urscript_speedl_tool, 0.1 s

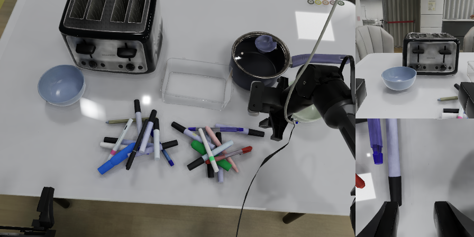R 228 612 291, -14 98 14, 21 -11 97, 31. L -296 499 79, 5 -4 100, 100 5 -5, 88. Camera 692, 0 91 42, 100 0 0

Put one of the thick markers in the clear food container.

speedl(in_tool([-0.001, -0.002, 0.019, 0.00, -0.05, 0.03]), a=5) # right
rq_move(167) # right
speedl(in_tool([0.000, 0.000, 0.000, 0.00, 0.00, 0.00]), a=5) # left
rq_move(0) # left
